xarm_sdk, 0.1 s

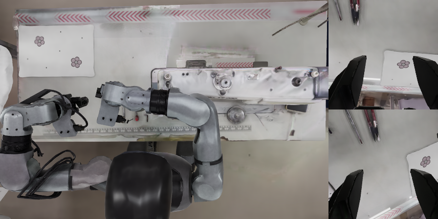R 223 151 151, 2 34 -94, 23 91 34, 54. L 198 261 149, 17 1 -99, -11 99 -1, 54. Camera 198 -35 768, -3 2 -100, 3 -100 -3
right.set_servo_cartesian([223.3, 150.6, 151.3, 160.3, -3.6, 167.0])
right.set_gripper_position(558)
left.set_servo_cartesian([197.7, 261.1, 149.4, -179.4, 9.9, -173.7])
left.set_gripper_position(563)

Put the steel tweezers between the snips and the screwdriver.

right.set_servo_cartesian([225.2, 149.8, 154.7, 160.3, -4.0, 166.4])
right.set_gripper_position(568)
left.set_servo_cartesian([197.5, 261.2, 149.2, -179.4, 9.9, -173.6])
left.set_gripper_position(567)
